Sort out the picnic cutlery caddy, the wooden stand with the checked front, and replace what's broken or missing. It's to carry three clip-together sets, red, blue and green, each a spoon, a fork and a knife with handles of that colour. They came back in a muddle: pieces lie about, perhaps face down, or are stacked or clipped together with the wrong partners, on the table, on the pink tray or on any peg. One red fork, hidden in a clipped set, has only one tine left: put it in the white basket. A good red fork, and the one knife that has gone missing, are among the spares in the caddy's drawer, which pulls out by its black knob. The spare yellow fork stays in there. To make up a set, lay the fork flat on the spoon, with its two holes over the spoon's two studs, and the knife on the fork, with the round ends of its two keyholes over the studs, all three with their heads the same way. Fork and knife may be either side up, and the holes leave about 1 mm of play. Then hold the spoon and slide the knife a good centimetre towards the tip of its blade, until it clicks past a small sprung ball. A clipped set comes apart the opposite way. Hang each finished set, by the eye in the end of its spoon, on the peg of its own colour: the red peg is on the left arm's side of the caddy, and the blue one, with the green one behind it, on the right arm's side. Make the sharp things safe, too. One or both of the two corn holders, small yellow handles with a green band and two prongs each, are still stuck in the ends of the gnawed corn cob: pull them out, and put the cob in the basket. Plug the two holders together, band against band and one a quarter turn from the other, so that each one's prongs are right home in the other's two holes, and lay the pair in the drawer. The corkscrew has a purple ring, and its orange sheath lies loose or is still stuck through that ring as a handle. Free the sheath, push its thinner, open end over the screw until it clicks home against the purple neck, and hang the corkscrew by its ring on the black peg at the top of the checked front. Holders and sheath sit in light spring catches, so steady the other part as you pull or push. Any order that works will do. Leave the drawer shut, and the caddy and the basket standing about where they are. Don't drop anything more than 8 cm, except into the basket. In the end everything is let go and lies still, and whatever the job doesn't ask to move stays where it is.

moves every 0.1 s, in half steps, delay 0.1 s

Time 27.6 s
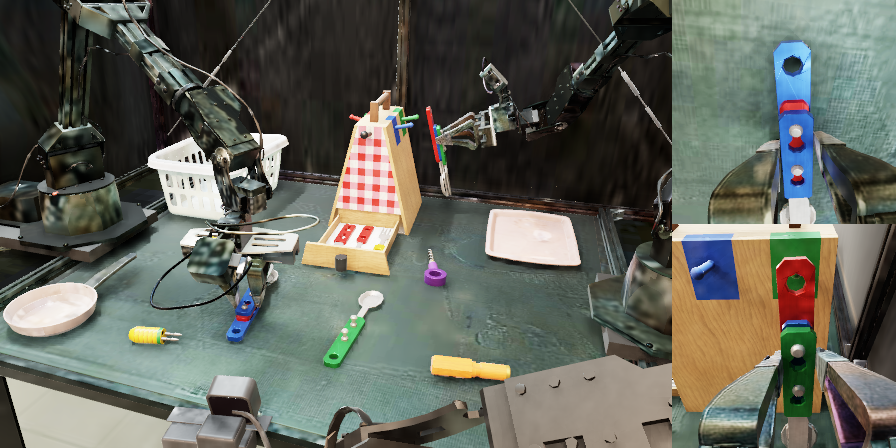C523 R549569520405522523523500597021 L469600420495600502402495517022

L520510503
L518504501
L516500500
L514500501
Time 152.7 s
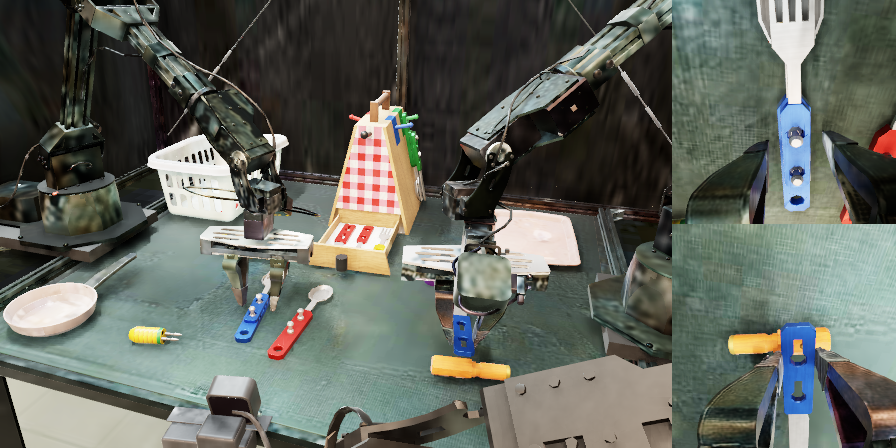C523 R536592386499600492401500515021 L472602423504600500599496484035

hold
hold
hold
R473500516 L501478504500500502515
R446500528 L500456506498500501515
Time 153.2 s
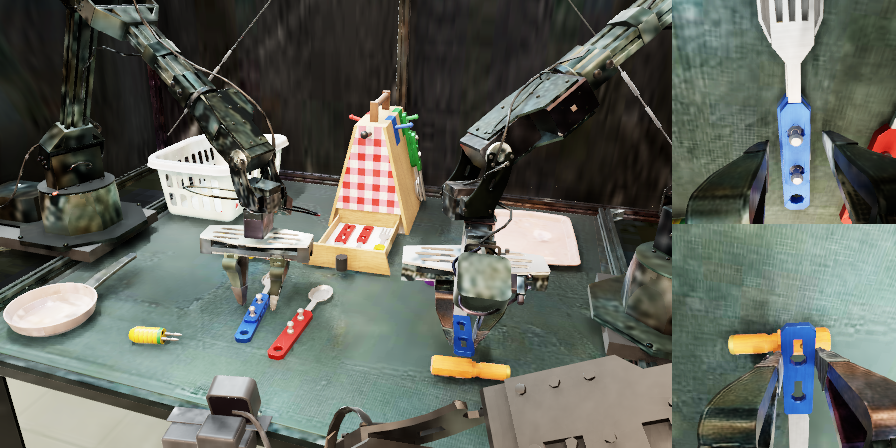C523 R536592386499600492401500514021 L472602423504600500599496484038

R424502539502502500490 L502438507498500500508
R441502530 L509450506
R439502528 L515468531490500499500
R432502532 L521480555484500500500
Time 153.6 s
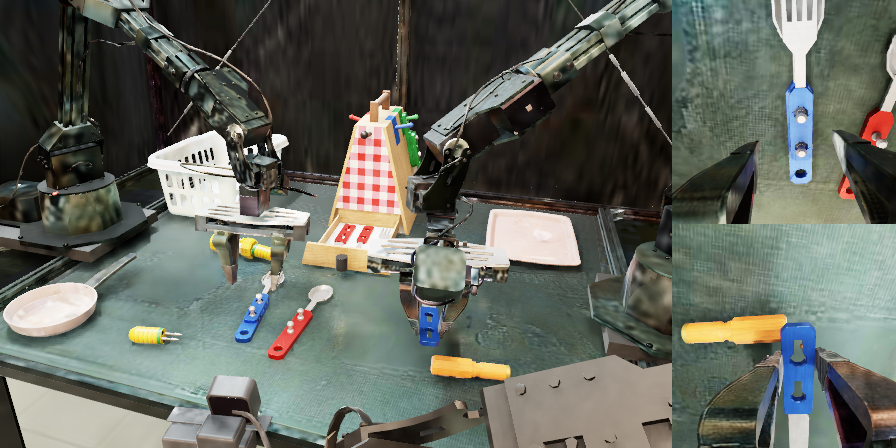C523 R526592391499600493401500515021 L471594424503600498599497483049

R422502540502500499490 L522484576481496501500
R438500532 L516490560485496502500
R441500530 L512494557485496502500
R432500532 L512496561483498502500
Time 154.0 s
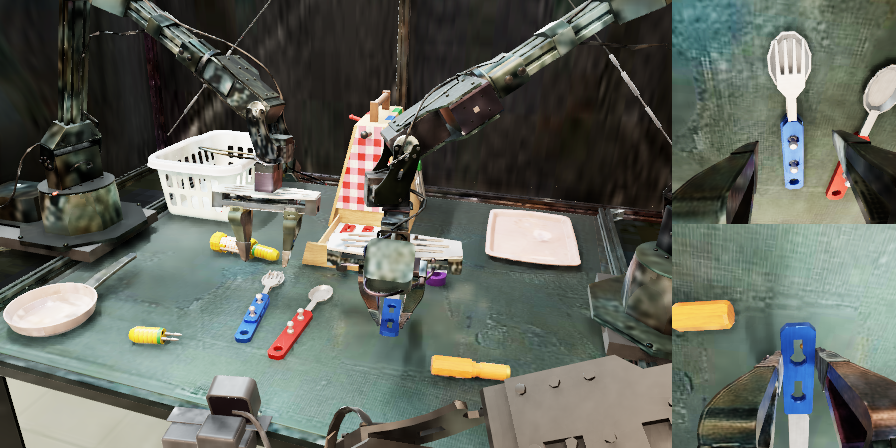C523 R516592397500600494401501515021 L474591435502599489599496484049

R422500538 L516494574479496503500
R440500532 L513496561485496502500
R438498532 L507514529491496502500
R430498532502500500490 L500530500
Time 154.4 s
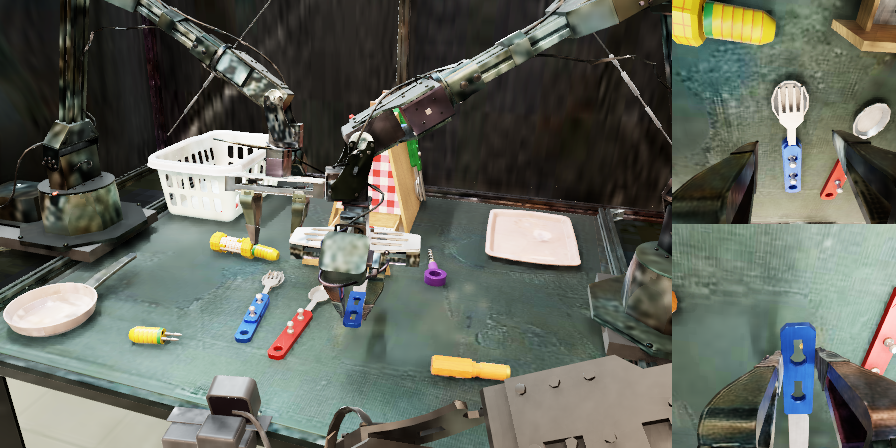C523 R505593402500600494401501515021 L476590446501598479599495485049

R422498540 L499540489
R441496530 L498538491
R440496532 L498526493
R432496534501500502490 L497520497
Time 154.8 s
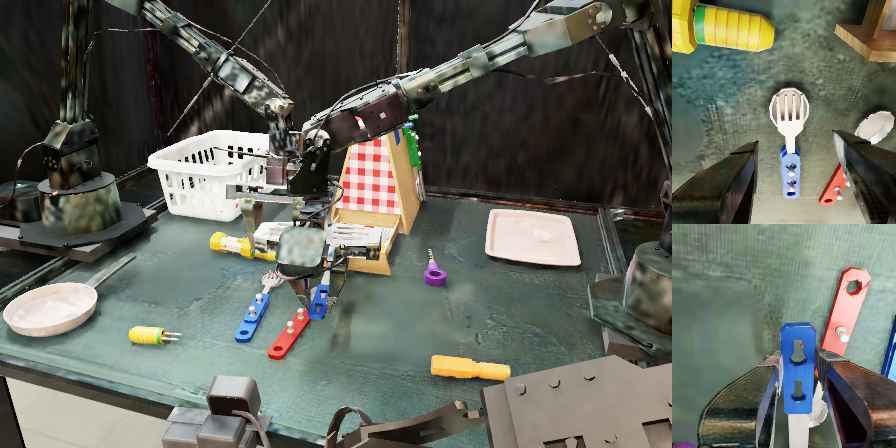C523 R494593407500600494401501516021 L476593445502597478599494486049

R422496540 L496516499
R440494532 L496516499
R442494533 L498514500
R439492530501500502490 L496514499
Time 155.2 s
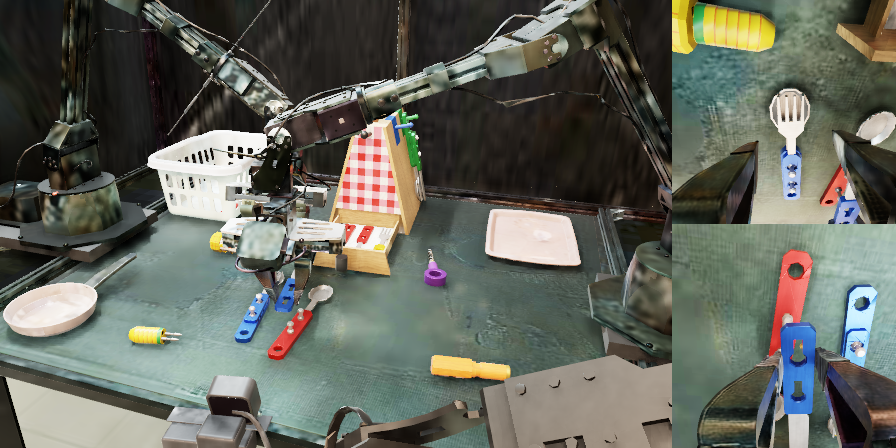C523 R483594413501600495401501516021 L476594445502598478599495486049

R440492532 L498512500
R448490528 L499506498
R456488528
R470488521
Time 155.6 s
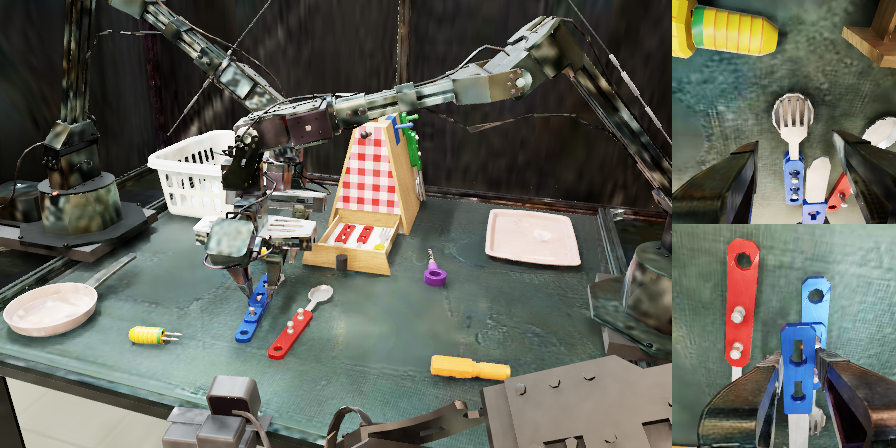C523 R475595416501600495401502516021 L475595445501598478599496485049

R483496512
R488504505
R491506504
R491504504
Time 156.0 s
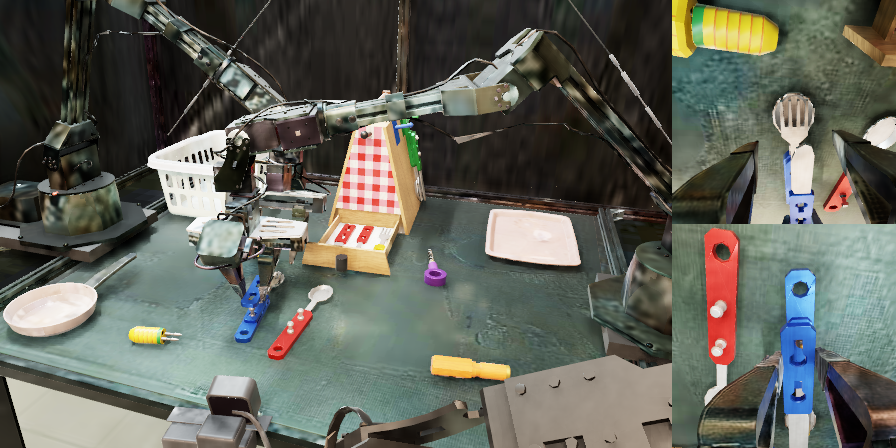C523 R472596418501600495401502516021 L475595445501598478599496485049

R493504502
R495506503
R497508503
R497504503
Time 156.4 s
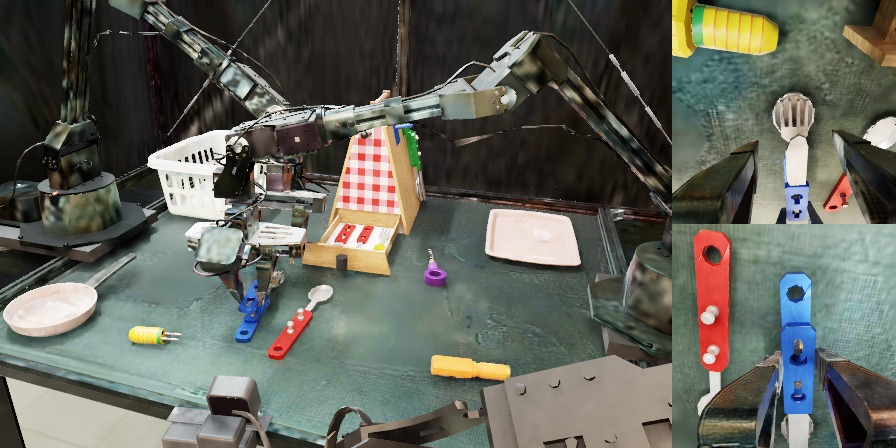C523 R472598418500600495401501516021 L475595445501598478599496485049

R497498503
R497494503
R497492503
R497492503
R497492503
R497492503
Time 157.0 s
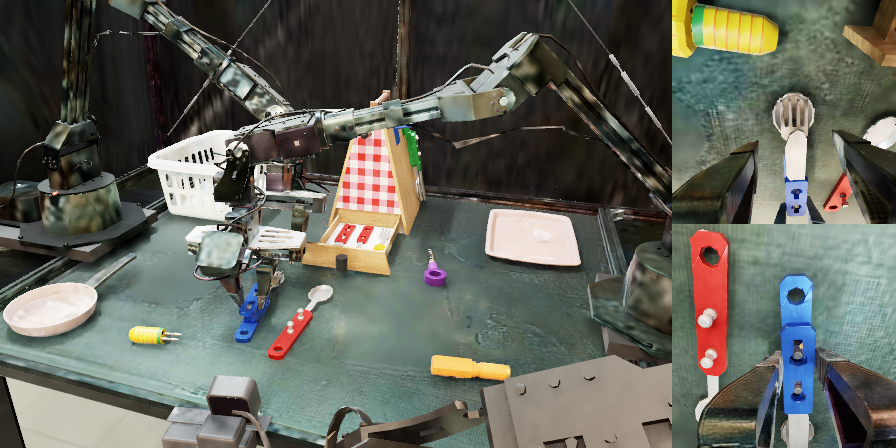C523 R472599418500600495401501516021 L475595445501598478599496485049

R498492501
R498492501
R498494500
R498494501
R498494500
R498494500
R498494500
R498494500
R498494500
R498494500
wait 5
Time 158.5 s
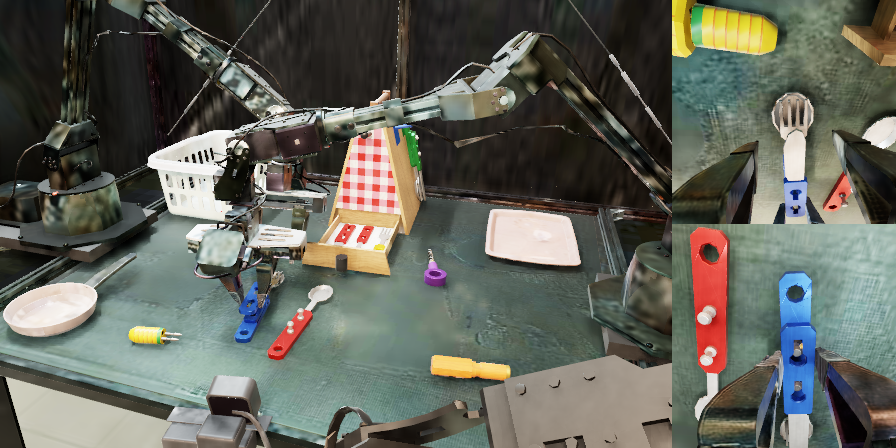C523 R472599418500600495401501516021 L475595445501598478599496485049

hold
R500502502502500500490 L499516498
R500504502 L499526496
R498504501 L497530495
R500506500 L495526497
R500506500 L492522498
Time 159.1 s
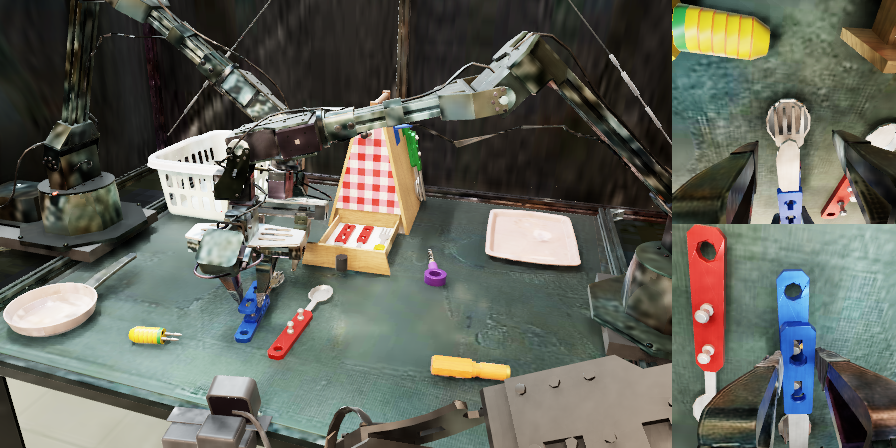C523 R471599419500600496401500516021 L476598444502598478599495486049

R500506500 L490522498
R500506500 L490522498
R502508500 L490522498
R502506500 L490522499
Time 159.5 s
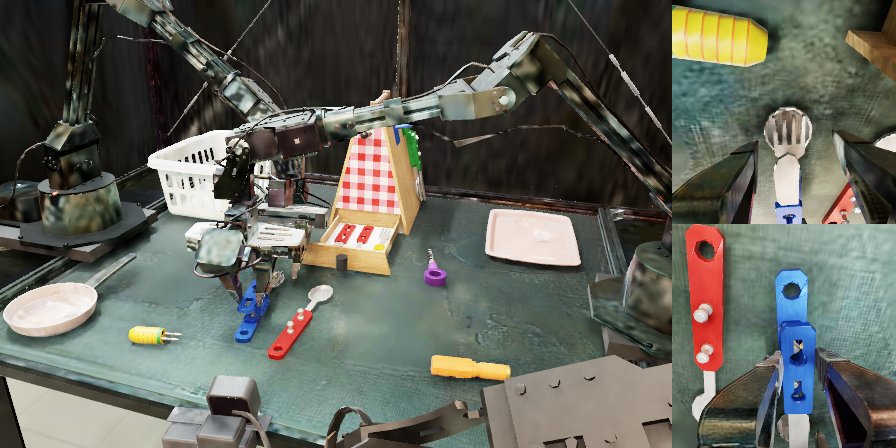C523 R471599419499600496401500516021 L476601443502598478599495486049

R502506499 L490516499
R502506499 L491510502
R502506499 L491506502
R502506499 L491506502
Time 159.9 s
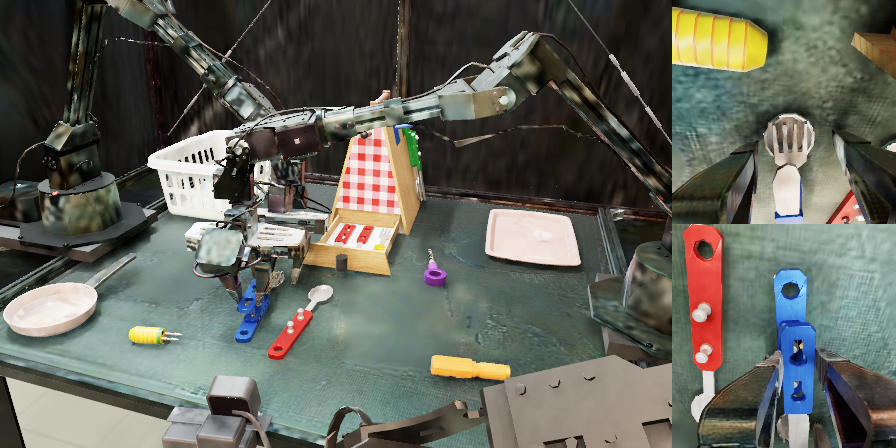C523 R471599419499600496401500516021 L476603443502598478599495486049

R502506500 L493504502
R502506500 L491504502
R502506499 L493504502
R502506499 L496502501
R502506499
R502506500
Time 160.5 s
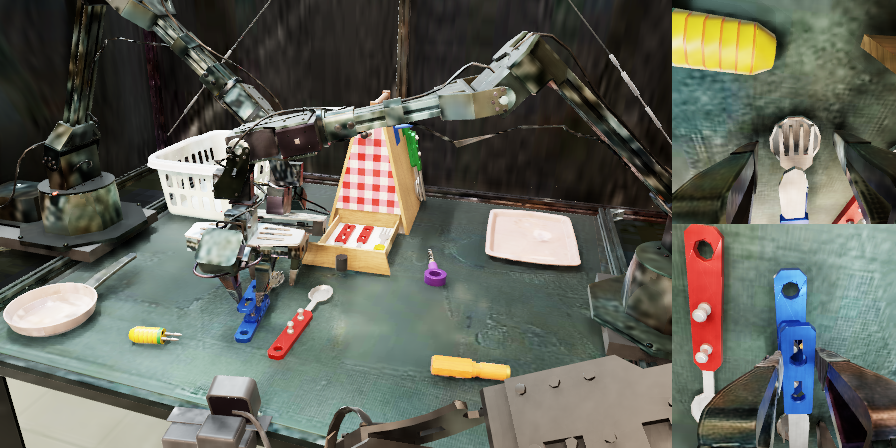C523 R471599419499600496401500516021 L475604443501598478599496485049

R502504500
R502504499
hold
hold
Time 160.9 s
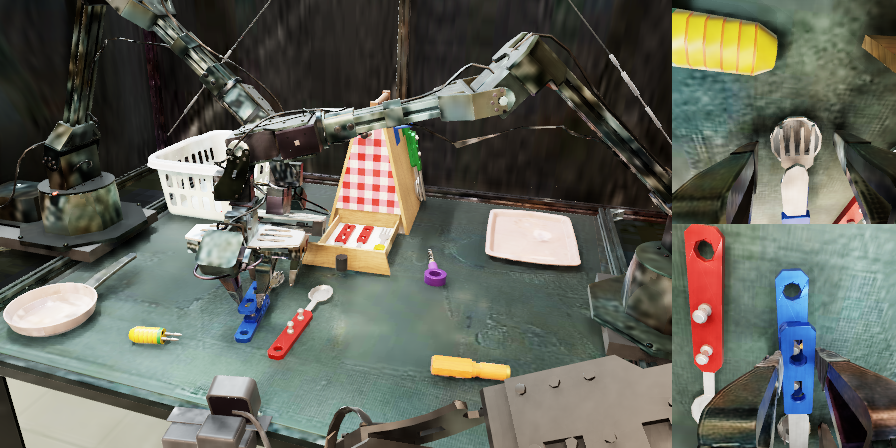C523 R471599419500600496401500516021 L475604443501598478599496485049

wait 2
R503502497
R504502493500500498490
R501500494
R500498494
R497496495
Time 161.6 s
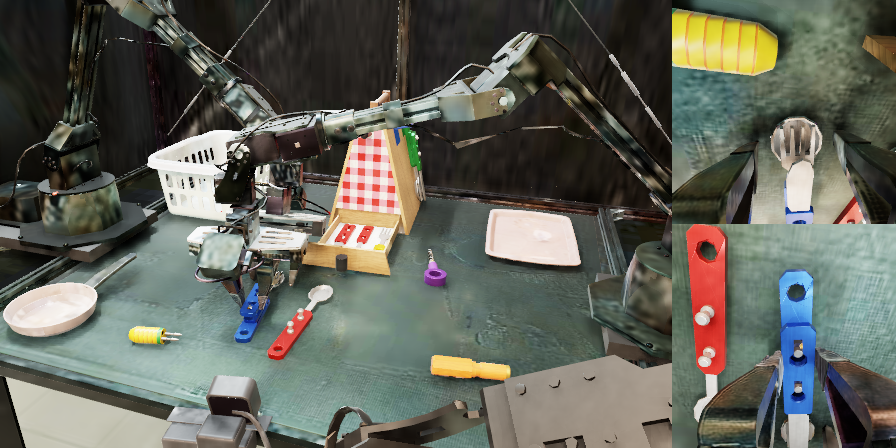C523 R472600419501600496401501516021 L475604443501598478599496485049

R495494495
R497494495
R495494497
R497494497
R497494497
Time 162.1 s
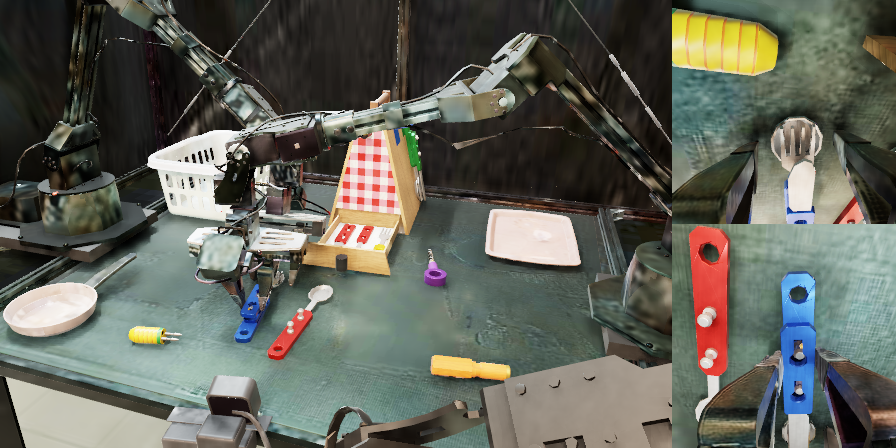C523 R472600418501600496401502516021 L475604443501598478599496485049

R498496500
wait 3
R499500504
R499500506
R499498506
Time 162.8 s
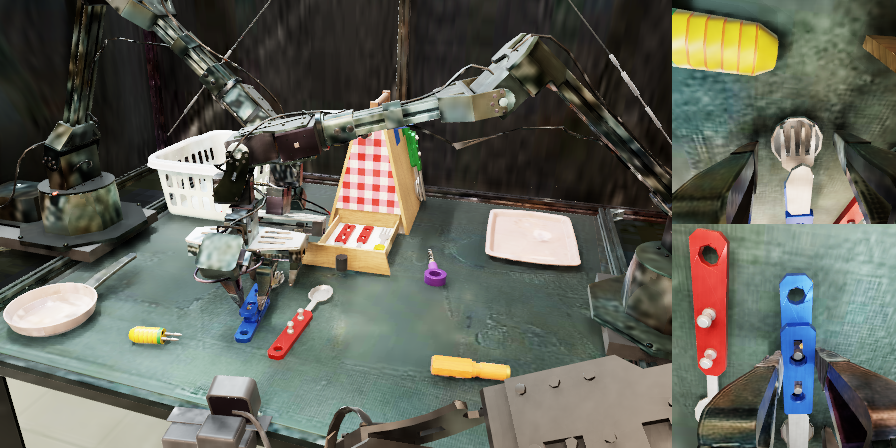C523 R472600418501600496401501516021 L475604443501598478599496485049

R500502506
R502502507
R502502507
R502502507
R501502504
R501502502
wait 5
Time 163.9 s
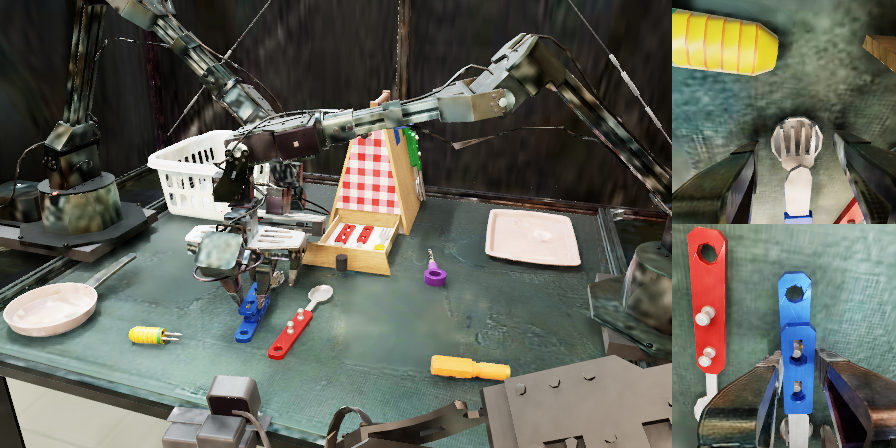C523 R472599419501600496401501516021 L475604443501598478599496485049

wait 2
R500506498
R502512499
R504516499
R506520500501500496490
R504518499
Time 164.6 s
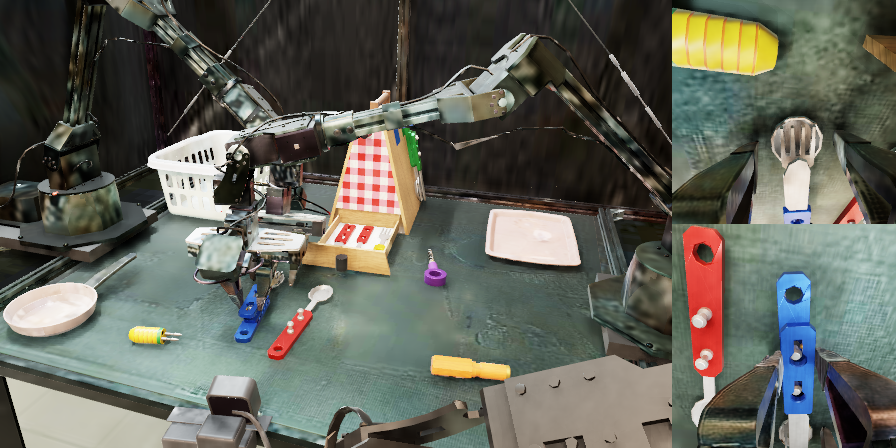C523 R471601419500600496401501516021 L475604443501598478599496485049

R500514498
R499504498
hold
hold
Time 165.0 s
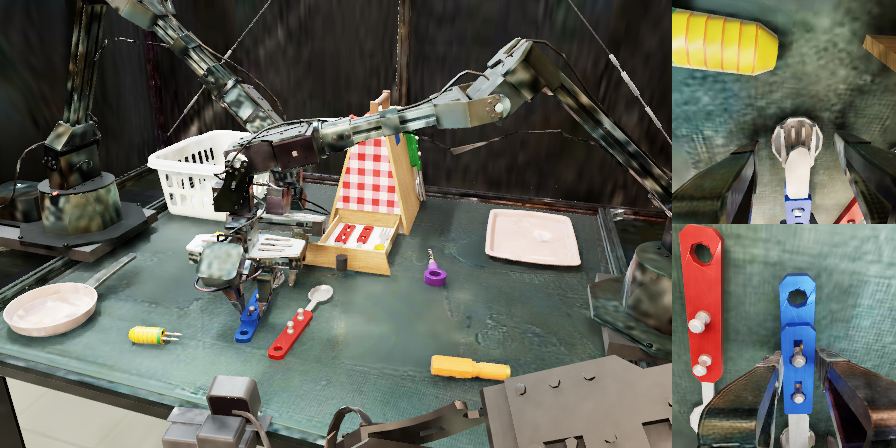C523 R472603419502600497401502516021 L475604443501598478599496485049

hold
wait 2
L500500500500500498460
L502500500500500498460
L502498500500500500464
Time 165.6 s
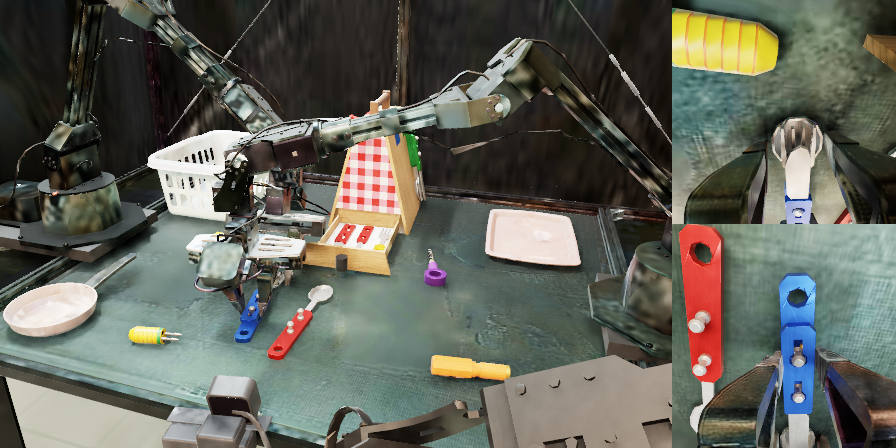C523 R472603419502600497401502516021 L475604443501598478599496485035

L500498500500500500468
L502498500500500500468
L502498500500500498468
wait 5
R501498504
R500496508
R500492515500500502490
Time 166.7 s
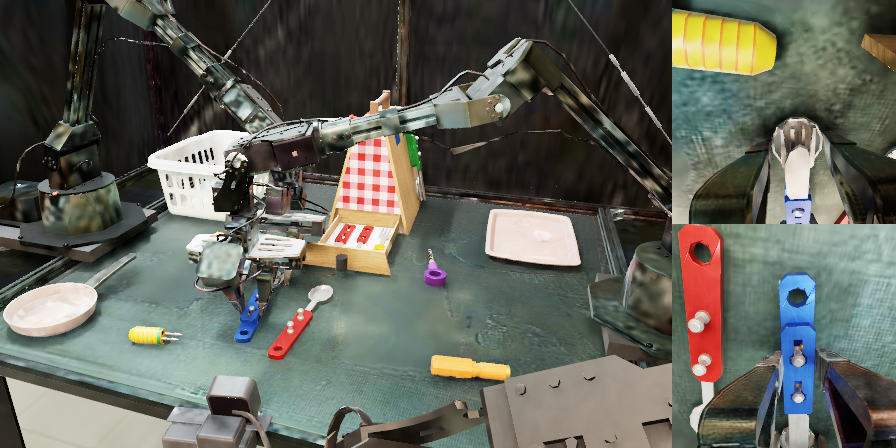C523 R472603419502600497401502516021 L475604443501598479599495485033

R501488521
R501488527
R504486534
R505486536
R506488541
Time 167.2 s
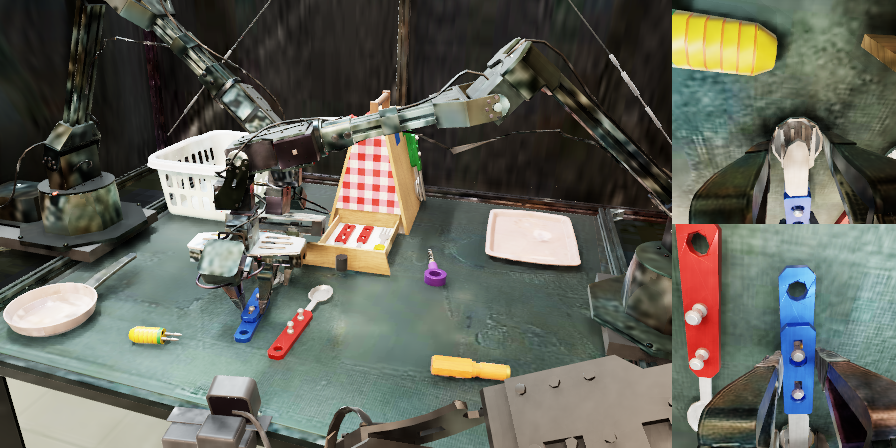C523 R472603420502600496401502515021 L475604443501598479599495485033

R507486545
R508486551
R507488539
R503490521
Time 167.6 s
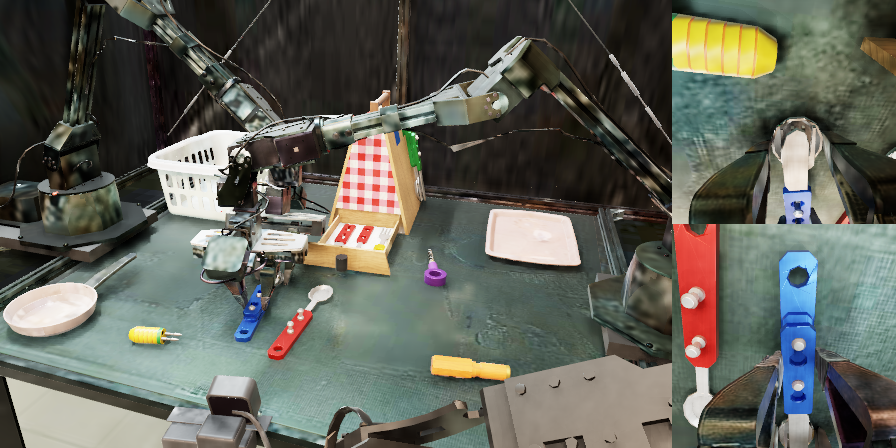C523 R472603423501600496401502515021 L475604444501598479599495485033

R502490515
R502492509
R501494504
R500494498
R501494496
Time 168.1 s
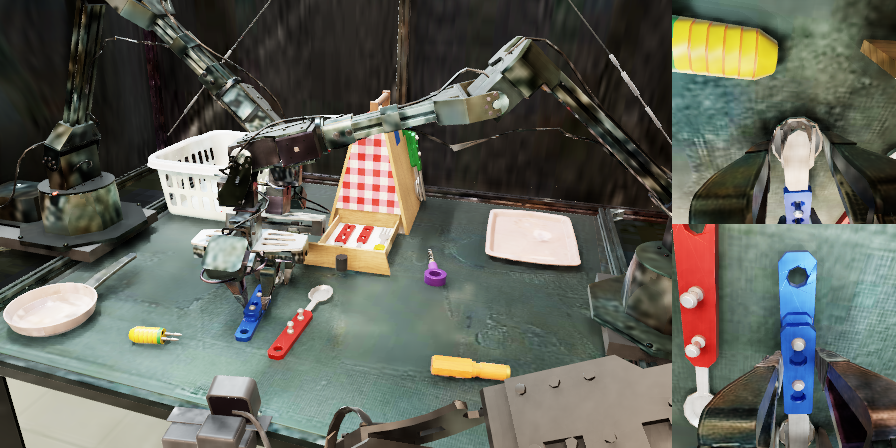C523 R472603423501600496401502516021 L475604444501598479599495485033

R500496498
R500494500
R502494500
R502496500
R502494500
R501494502
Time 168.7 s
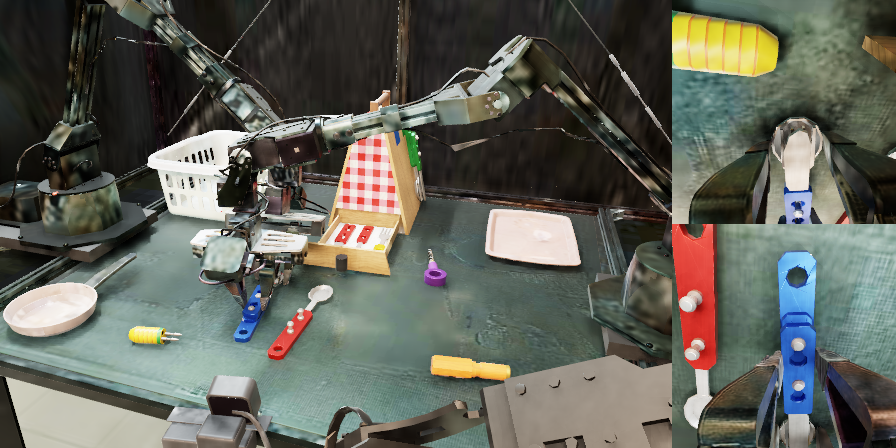C523 R472603422501600496401501516021 L475604443501598479599495484033

R501494502
R500496500
R500496500
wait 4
R498498500 L500500500500500500518
R500502498 L500500500500500500518
L500500500500500500515
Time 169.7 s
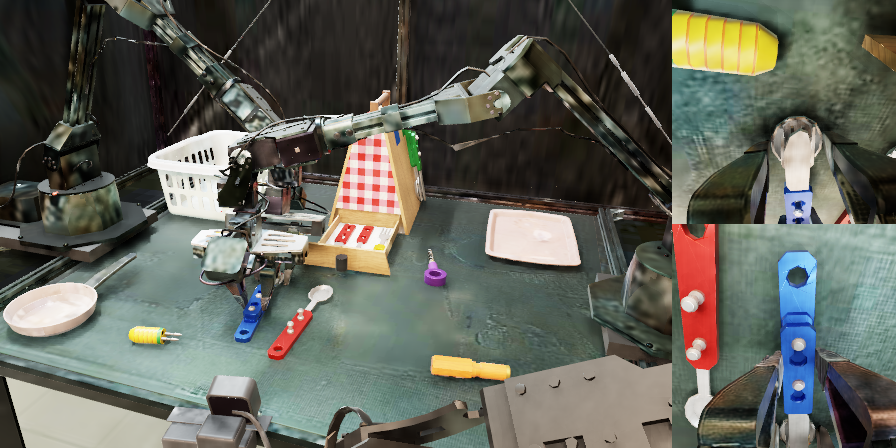C523 R472603422501600497401502516021 L475604443501598478599495485041

L501502504
L501500502
L501500502
L501500502
L501500502
L501500502
hold
R500488500 L506482524500498500492
R500476500 L509462546500498502492
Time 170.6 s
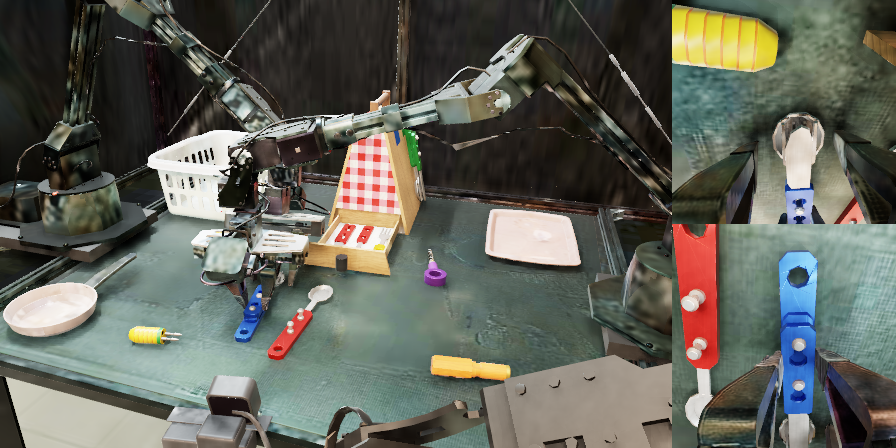C523 R472603422501600497401501516021 L475604443501598478599495485048

R500476500 L509464546500498502495
R513458497499502504490 L511462556
R526440494496506509490 L511458565
R549444487494510515490 L511466548
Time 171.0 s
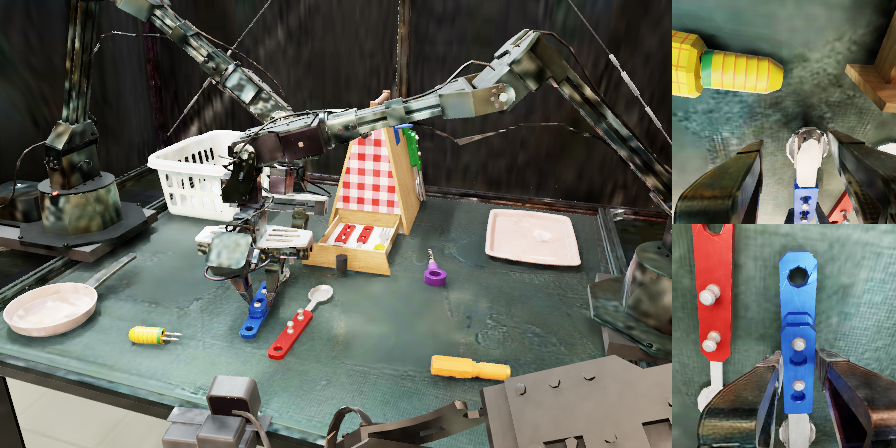C523 R475600422502600496401502517021 L476597451500598478599496485043

R566462486492514516490 L508480527
R574476486492516516490 L502490507
R552486490493512511490 L502494500
R552488490493512511490 L502478499
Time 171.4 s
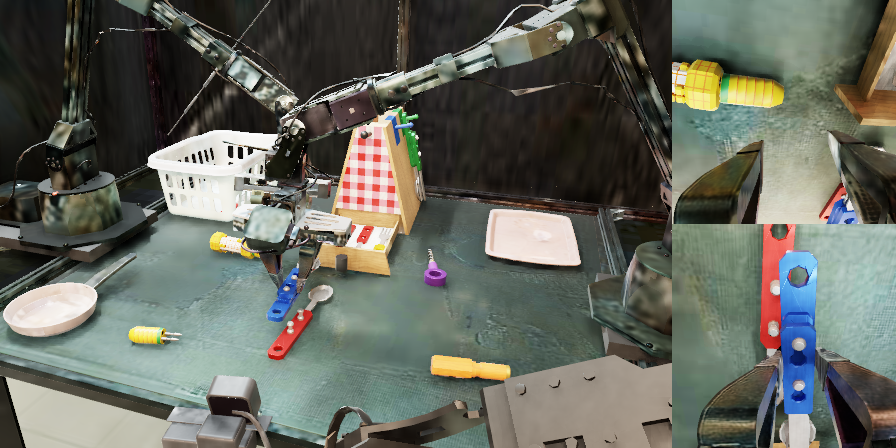C523 R486593419493599493403495524021 L477594456500598478599497486043

R565488489491514510490 L500460498
R575486488490516514490 L501448496
R551490492493512511490 L500462498
R554492491493512511490 L501482496500530494500
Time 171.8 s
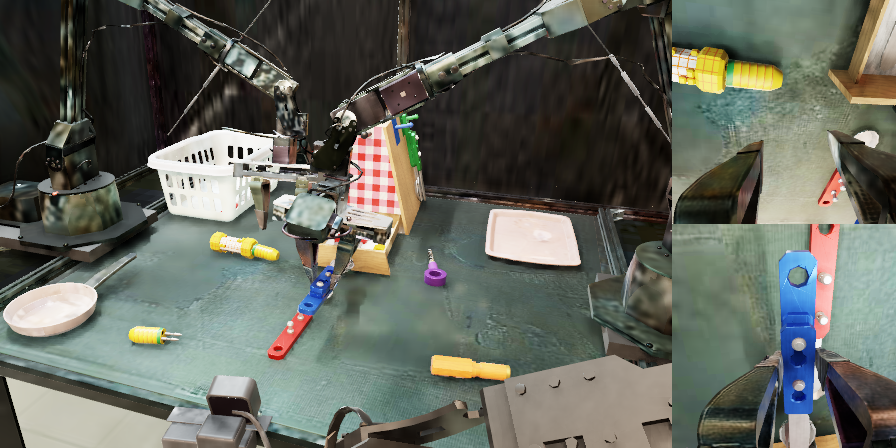C523 R497591417485598489406489531021 L477587456501598478599496486043

R565494489491514510490 L501496496497560487500
R573490488491516512490 L503500497496578483500
R551494492494514509490 L503500497497554489500
R554496497491514510490 L503500497497556487500
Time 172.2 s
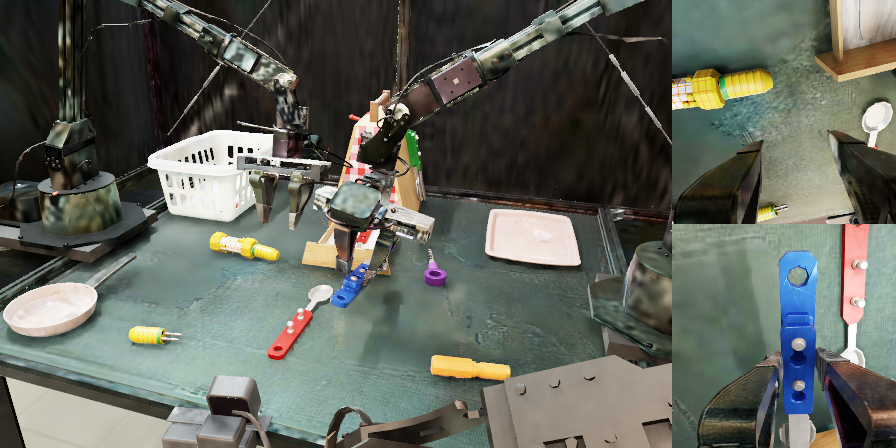C523 R508588415477596486409484539021 L477586457500597477588489454043

R564496500488518514490 L501502496498570485500
R576492503488520515490 L501502496496580483500
R575492515487524517490 L501500494497592481500
R575492523485526519490 L503502497497600479500
